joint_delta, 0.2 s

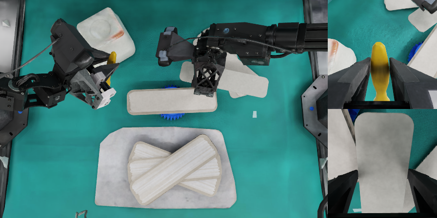R joints -14 13 15 0 63 -3, 86 -104 92, -1 -4 -100, 98 -19 0, 55. L joints -9 -20 42 59 44 -84, 68 117 227, 51 -61 -60, -77 -64 -1, 19. Camera -153 3 811, 20 0 -98, 1 -100 0

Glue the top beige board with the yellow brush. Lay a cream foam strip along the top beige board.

R552496476502519489496 L524443552502491512497
